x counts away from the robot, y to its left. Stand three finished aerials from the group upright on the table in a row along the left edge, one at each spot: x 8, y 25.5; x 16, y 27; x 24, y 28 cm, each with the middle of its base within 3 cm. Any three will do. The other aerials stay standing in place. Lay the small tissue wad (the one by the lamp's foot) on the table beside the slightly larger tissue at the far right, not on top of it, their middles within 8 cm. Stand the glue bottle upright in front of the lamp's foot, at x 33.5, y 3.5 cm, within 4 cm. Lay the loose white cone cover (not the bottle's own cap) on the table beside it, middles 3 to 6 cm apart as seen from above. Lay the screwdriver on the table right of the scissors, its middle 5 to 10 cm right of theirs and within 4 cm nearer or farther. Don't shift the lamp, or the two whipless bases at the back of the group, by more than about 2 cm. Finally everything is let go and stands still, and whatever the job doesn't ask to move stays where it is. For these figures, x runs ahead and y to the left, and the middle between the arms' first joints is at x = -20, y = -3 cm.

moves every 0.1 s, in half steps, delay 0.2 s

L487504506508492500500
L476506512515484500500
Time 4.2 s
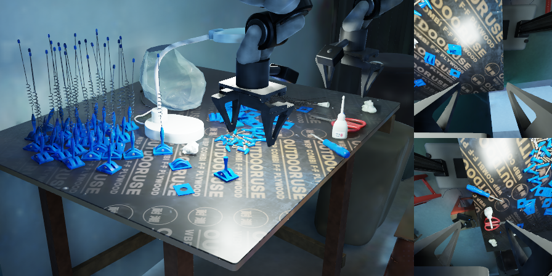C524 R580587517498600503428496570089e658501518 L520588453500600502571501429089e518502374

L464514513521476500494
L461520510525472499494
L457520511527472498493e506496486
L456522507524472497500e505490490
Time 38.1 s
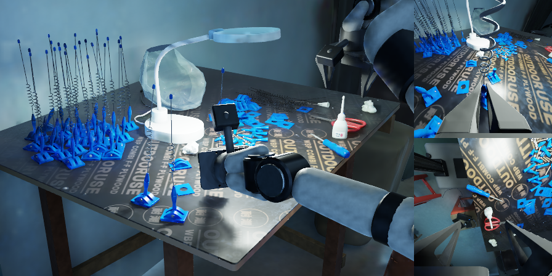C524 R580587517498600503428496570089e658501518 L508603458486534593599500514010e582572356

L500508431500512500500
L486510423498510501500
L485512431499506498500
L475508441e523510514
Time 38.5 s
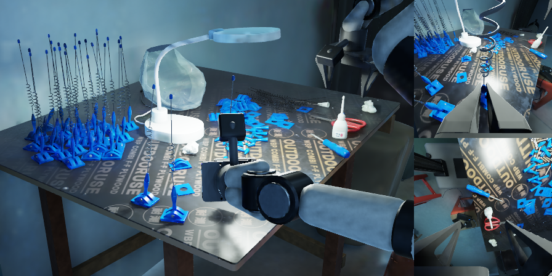C524 R580587517498600503428496570089e658501518 L510604447495534594600500505010e585568352

L474506449
L477502459
L481498472
L486506483e515522529
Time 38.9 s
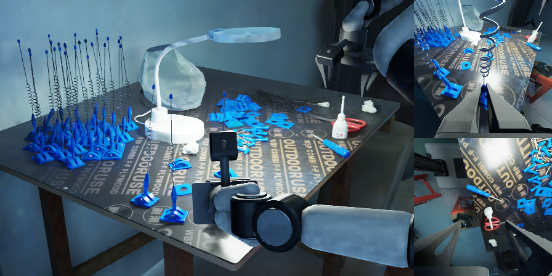C524 R580587517498600503428496570089e658501518 L506607436496534594600498505010e589569353

L490510488e518526536
L487510492
L492510494
L495510497
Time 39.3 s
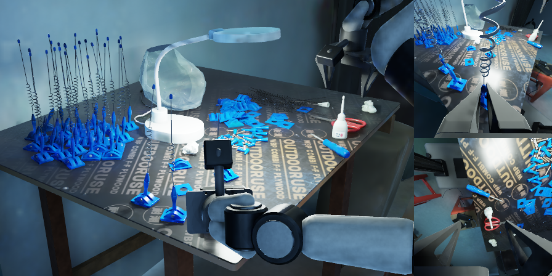C524 R580587517498600503428496570089e658501518 L504609433495534594600499505010e590571356

L497510497e511520530
L496510495e516522537
L492508496
L493506498
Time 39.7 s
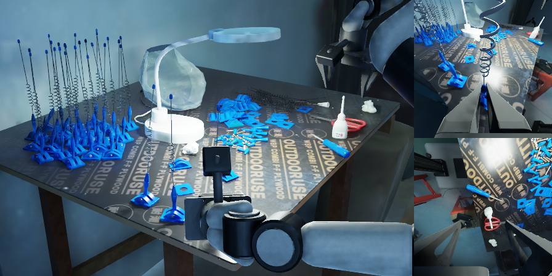C524 R580587517498600503428496570089e658501518 L504611433496534594600499505010e590573358

hold
Le507508515
Le507508515
hold
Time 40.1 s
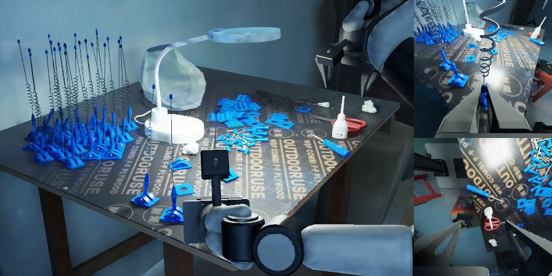C524 R580587517498600503428496570089e658501518 L503611433496534594600499505010e591574361

hold
hold
hold
hold
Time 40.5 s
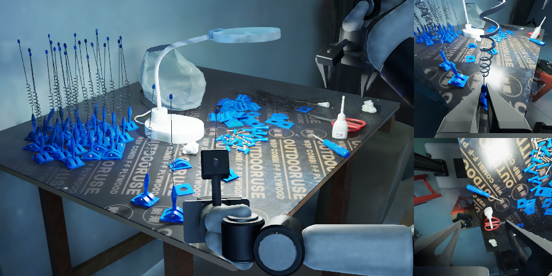C524 R580587517498600503428496570089e658501518 L503611433495534594600500505010e592575362

hold
hold
hold
L501502497498500501533
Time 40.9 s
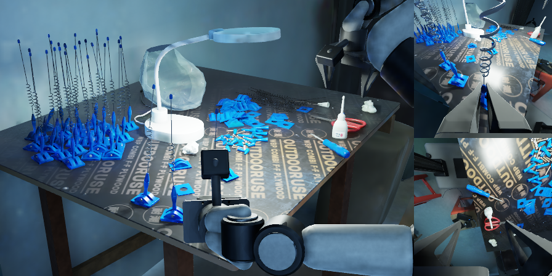C524 R580587517498600503428496570089e658501518 L503611433495534594600500505010e592575362

L501502497498500501533
L501498502500500500523
L501496502
hold
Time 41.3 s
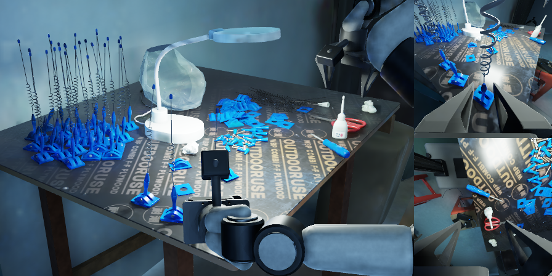C524 R580587517498600503428496570089e658501518 L503612433495534594600500505041e592575362

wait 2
L502488485
L501478470
L503464449
L507458441e529504518
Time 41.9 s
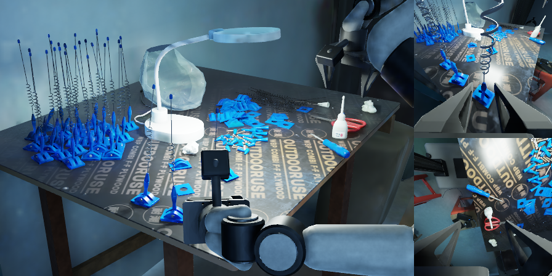C524 R580587517498600503428496570089e658501518 L503609429495535594600500505041e594575363

L505474461e522508525
L501492491
L499498504
L499498504
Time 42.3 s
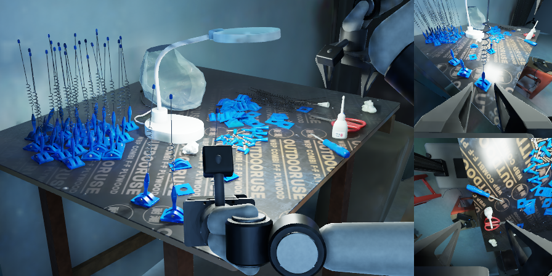C524 R580587517498600503428496570089e658501518 L504605421495535594600500506041e597575364

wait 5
R504504513499510504500
R509508529499518509500
R518514545498528513500
R524518549497532516500
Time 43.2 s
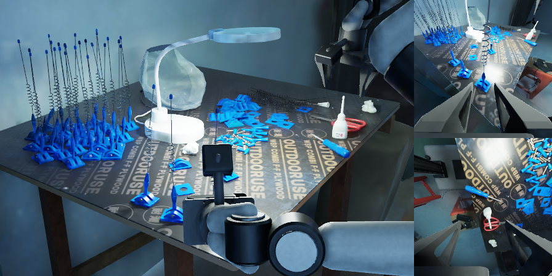C524 R580587521493600503434493575089e660501518 L504605422495535594600500506041e597575364

R525520555497534516500e521482487
R529522558496536514500e517478488
R523514562498536515500
R517508562502534518500
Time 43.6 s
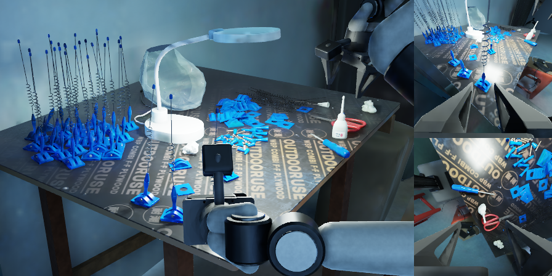C524 R584591529484599502452490587089e664500516 L504605422495535594600500505041e597575364

R524516557499534517500
R528520556497536516500
R525518559498536515500
R523516560498536515500
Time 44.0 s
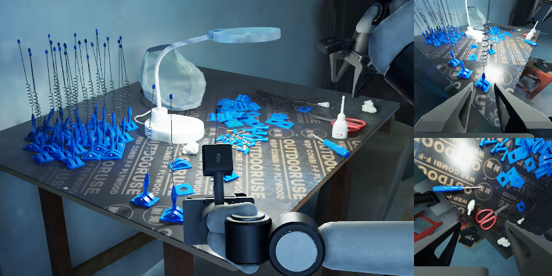C524 R586593540472596507475486596089e666498515 L504605422495535594600500505041e597575364

R520518557497534516500
R518518559499534517500
R516520558499534517490
R516520558497536516490
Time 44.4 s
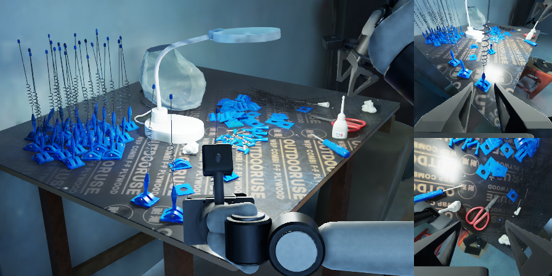C524 R589596551463592513500486599089e667499515 L504605422495535594600500505041e597575364

R512520559497536516484
R508520558499534517491
R502524554499534517483
R501526552497534518488
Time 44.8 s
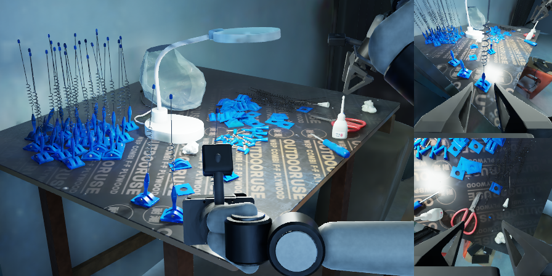C524 R592600565457587523529489595067e667503516 L504605422495535594600500505041e597575364

R499516532497520511493
R500514527499518509489
R497514532499520511489
R501516537499522511493
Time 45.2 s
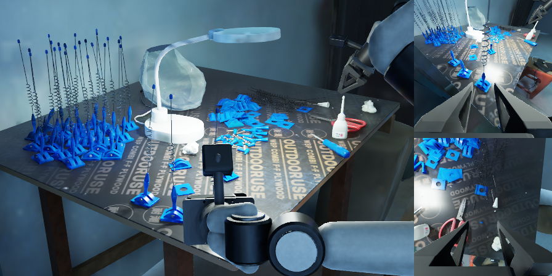C524 R592602571454584528542493590053e666506517 L504605422495535594600500505041e597575364

R502512518498514507500
R500508515500510506488
R500506519500510506488
R503508522499512504493
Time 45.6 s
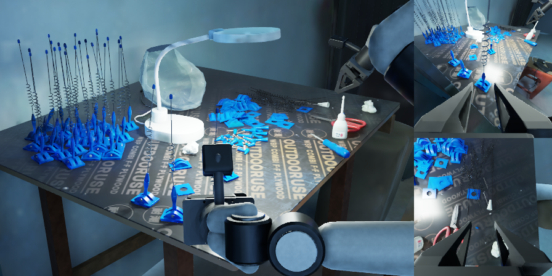C524 R592604576452581533553496585037e665510518 L504605422495535594600500505041e597575364

R501508516499510504500
R498506513499508504500
R500506515499508504500
R501504516499510504500
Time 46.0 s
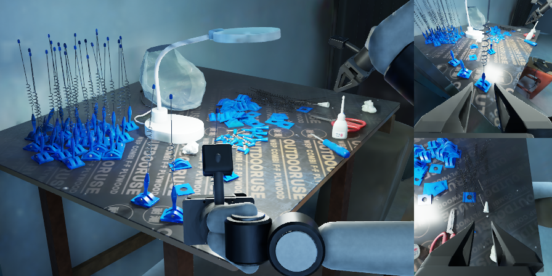C524 R592606579452580535557498582033e664511518 L504605422495535594600500505041e597575364

R500506515501510504500
R500504508501506502500
R501504504
R503502503
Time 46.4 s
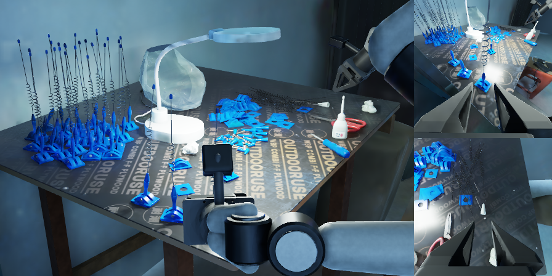C524 R592606581452579537561499579033e663513519 L504605422495535594600500505041e597575364

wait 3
R494520506
R486540509
R477554507498498501495
R473558506498498501495
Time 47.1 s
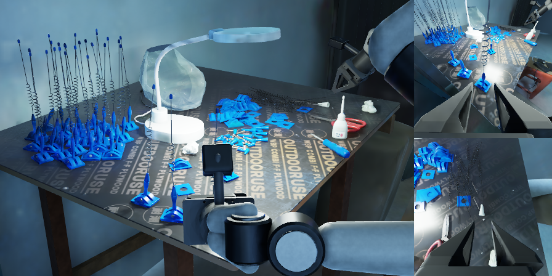C524 R592609583452579539562499578033e662516519 L504605422495535594600500505041e597575364

R478540509
R482528503
R490518501
R493514504
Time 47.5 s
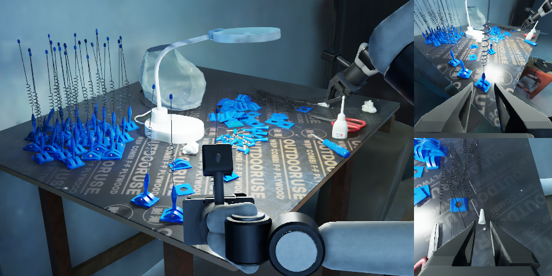C524 R588617585452579538562500578029e658524520 L504605422495535594600500505041e597575364

R496510499500498500495
R499506498500498500495
R501502497499498498490
R499500498501498497490
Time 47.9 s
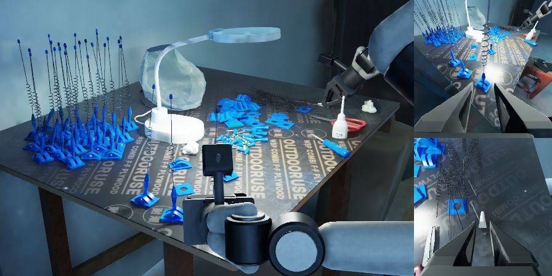C524 R587619585452579538562500578024e656526520 L504605422495535594600500505041e597575364

R500500500502498499490
R499500498500498500492
R499500498500500500493
R499500498500500500495
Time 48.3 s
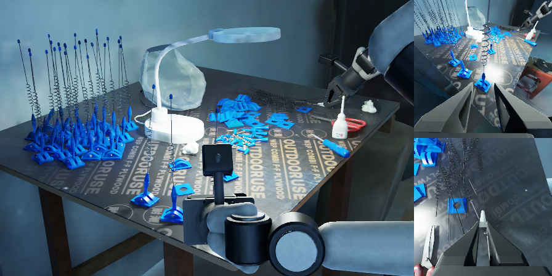C524 R587619585452579538562500579014e657526520 L504605422495535594600500505041e597575364

R500500500500500500495
R499486503500500500505
R497470503
R492450502
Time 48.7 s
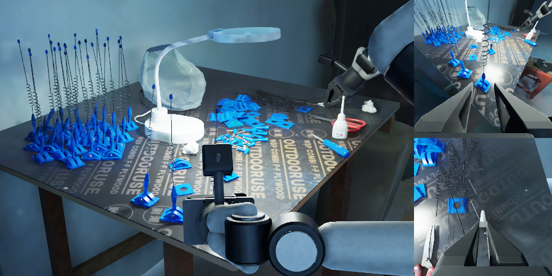C524 R586619585451579538562500579014e657525520 L504605422495535594600500505041e597575364

R494436508
R500458508
R503484501
R502502493
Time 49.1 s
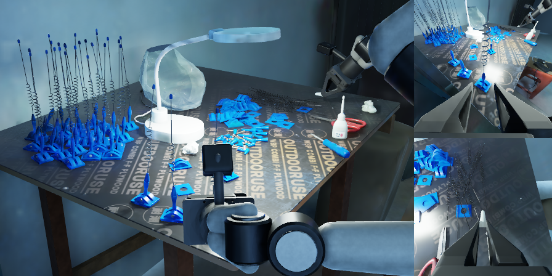C524 R585609587450578539561500579014e658521521 L504605422495535594600500505041e597575364

R500504494
R501502497
R501502497
hold
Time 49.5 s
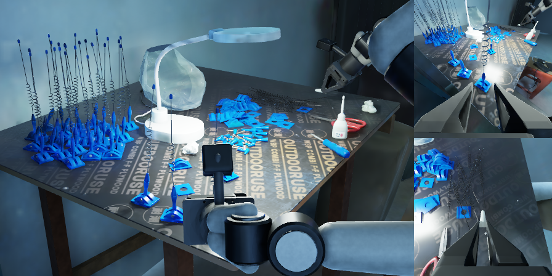C524 R585609587450578538561500579014e658520521 L504605422495535594600500505041e597575364

hold
R482482483501488502500
R465464469501478502500
R447440458504466505500
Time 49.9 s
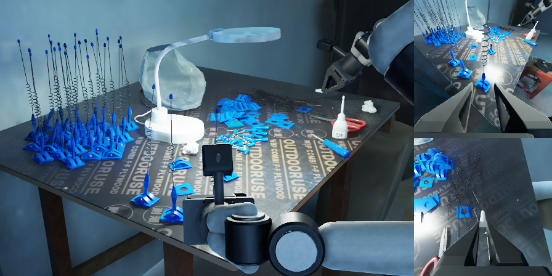C524 R584609585450578537560501580014e658519520 L504605422495535594600500505041e597575364

R439424460506462506500
R437426453506458506500
R435432447504458507500
R441452445504466505500
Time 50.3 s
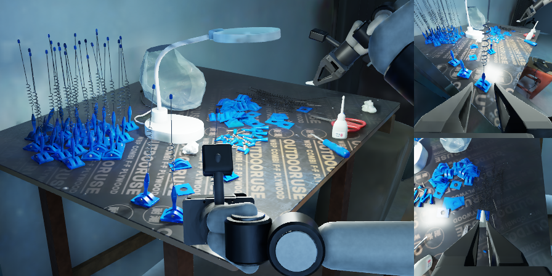C524 R571596574438575522535501594014e660513520 L504605422495535594600500505041e597575364

R449466449503472503500
R450478448501472504500
R467486466501482504500
R462490464501484504500
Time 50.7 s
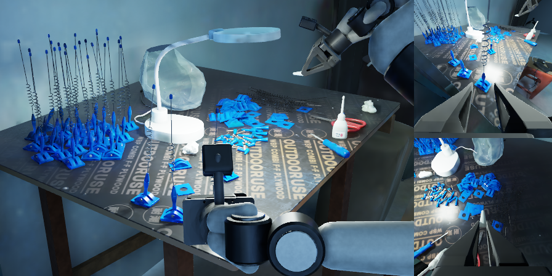C524 R563590565433574512517500598014e659511520 L504605422495535594600500505041e597575364

R454496452501480504500
R439494439502476506500
R455494457501482504500
R460504458499486504500
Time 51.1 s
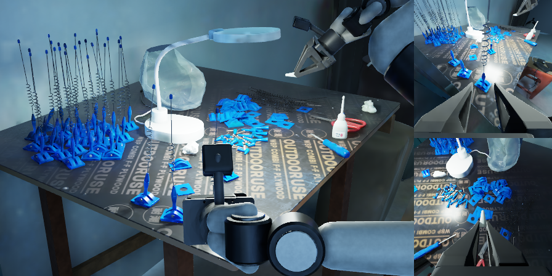C524 R555589556431572504506500600014e658513521 L504605422495535594600500505041e597575364

R456512453501486504500
R448518441501484504500
R460512452499488504500
R465520461499492504500
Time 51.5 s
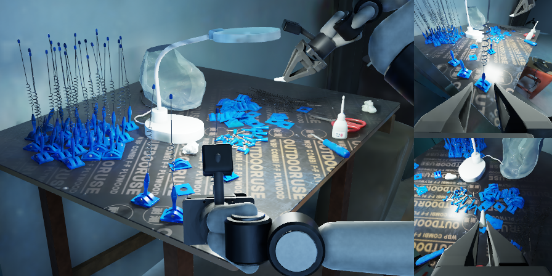C524 R548591548429571498497499600014e655516522 L504605422495535594600500505041e597575364

R460530458501494504500
R457542448499494504500
R466530458499494504500
R472532471
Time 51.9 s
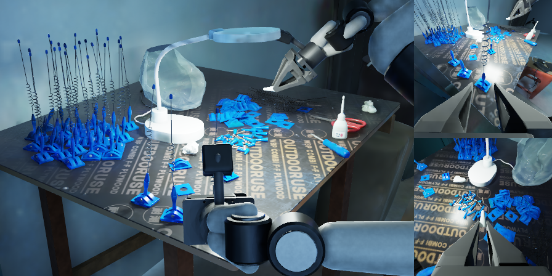C524 R540595538427568494492500600014e651522522 L504605422495535594600500505041e597575364

R463534468501498504500
R458542461
R469534459
R464524465
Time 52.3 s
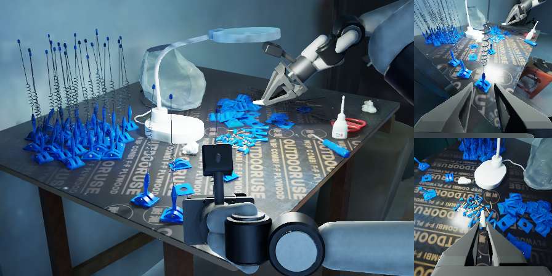C524 R532603530426567492490501600014e645530521 L504605422495535594600500505041e597575364

R458524465
R451530457
R462522457
R463516461499498498500
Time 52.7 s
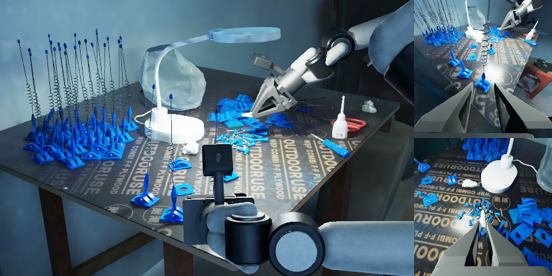C524 R524607522426567492490501600014e638537520 L504605422495535594600500505041e597575364

R455512462
R449516457503500495500
R456506459
R459510462501498497500
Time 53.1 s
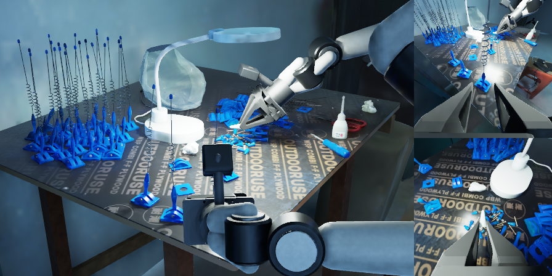C524 R518609516427568493491501600014e632542518 L504605422495535594600500505041e597575364

R459516471
R464522471503500495500
R464512465
R474508477
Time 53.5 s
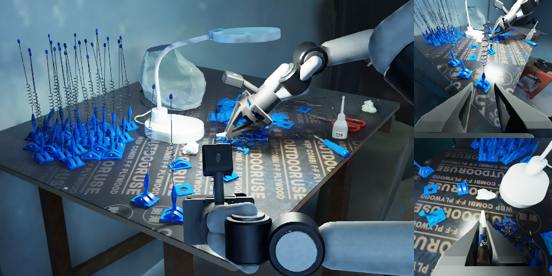C524 R509612508429570492490501599014e623546515 L504605422495535594600500505041e597575364

R487518493
R494524500
R496526501e493522485
R495520497e496522487
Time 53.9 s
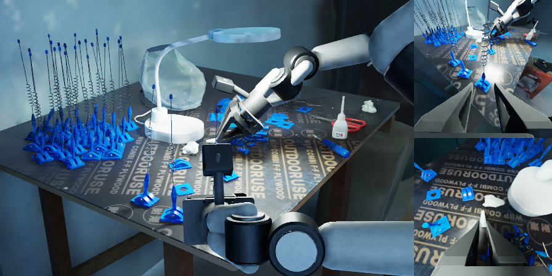C524 R507615506429570493490500599014e620549512 L504605422495535594600500505041e597575364

R492516496
R494512500
R493512504
R495512504
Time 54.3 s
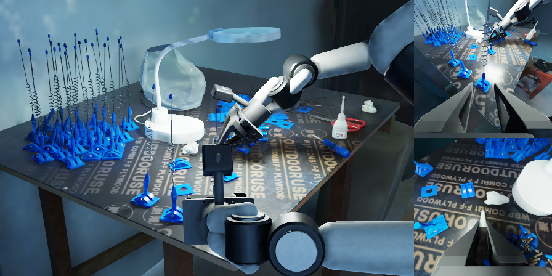C524 R507618504430571493489500599014e619551511 L504605422495535594600500505041e597575364

R495510504
R495504504
R495502504
R495500504
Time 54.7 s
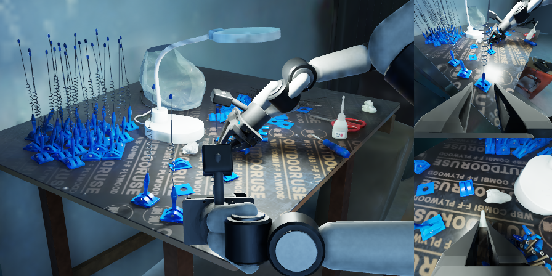C524 R506619504430571493489500599014e618552510 L504605422495535594600500505041e597575364

R497500505
R497500505
R497500505
R499502504
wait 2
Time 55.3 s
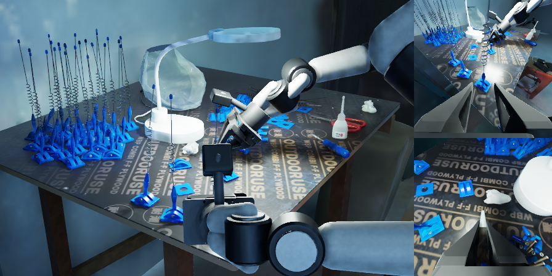C524 R506620505430571493489500599014e618552510 L504605422495535594600500505041e597575364

hold
R498500501499500498514
R498500501499500498512
R500498500500500500509
hold
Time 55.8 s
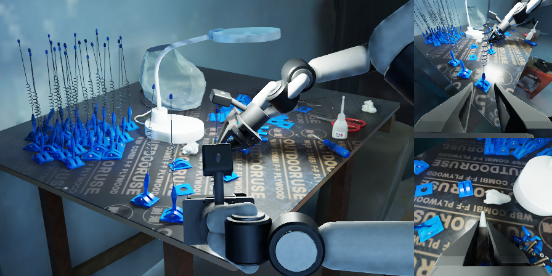C524 R506620505430571492489500599024e618552510 L504605422495535594600500505041e597575364

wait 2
R506468500
R515438502500502500500
R498430513501518504524
R484452528504532505524
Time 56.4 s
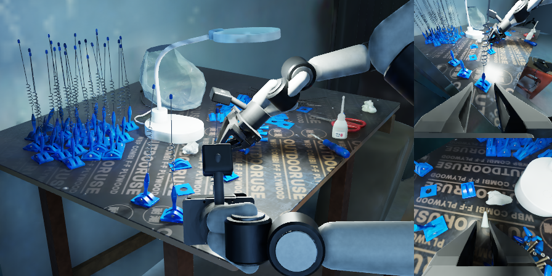C524 R506614503429570491489502599024e619552510 L504605422495535594600500505041e597575364

R482480516501528504537
R485496492497516503524e492544469
R485498492497512503514e494544468
R489500499499512503500
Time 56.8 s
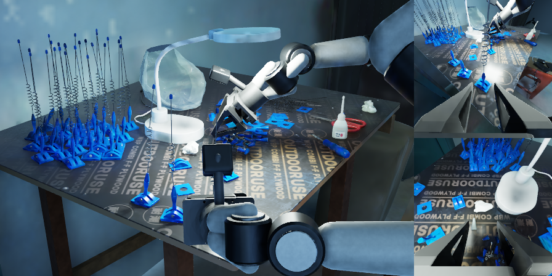C524 R504608509427568507509499600068e619554509 L504605422495535594600500505041e597575364

R489500499499510503500
R489496504501512502500
R491498505501510502500e494536468
R498504501e500532473
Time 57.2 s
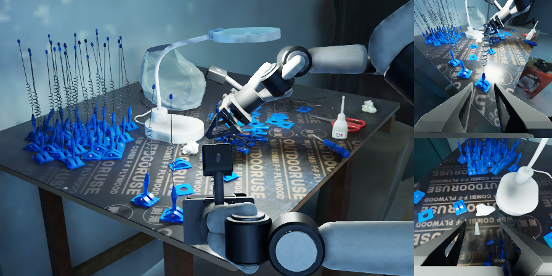C524 R501606509426567512515500599068e618559505 L504605422495535594600500505041e597575364

R501506491
R501500489
R500498492
R500498492
